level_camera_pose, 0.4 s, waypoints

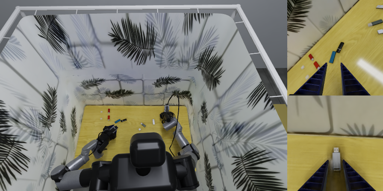R 206 1410 648, -5 68 73, 100 0 7, 34. L -244 1304 466, 35 52 78, 69 42 -59, 33. Camera 1422, 0 86 51, 100 0 0
R551853412495568573600500507034 L439826366535552578569542441033

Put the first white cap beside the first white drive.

R551848412495568573600500507035 L438826367535552578569542441035
